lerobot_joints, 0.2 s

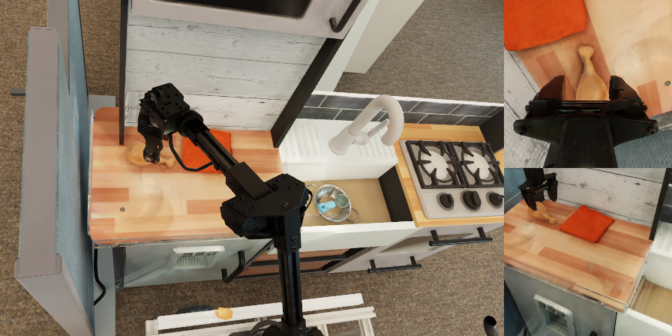R joints 27 39 -19 0 70 -43, 383 196 195, 1 -1 -100, -94 34 -1, 49. Camera -12 250 876, 44 -30 -84, -10 -95 29
{"j1.pos": 27.2, "j2.pos": 39.0, "j3.pos": -19.1, "j4.pos": -0.2, "j5.pos": 70.1, "j6.pos": -42.6, "grip.pos": 98}

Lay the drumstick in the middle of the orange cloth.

{"j1.pos": 27.4, "j2.pos": 38.6, "j3.pos": -17.9, "j4.pos": 0.3, "j5.pos": 68.4, "j6.pos": -42.4, "grip.pos": 100}
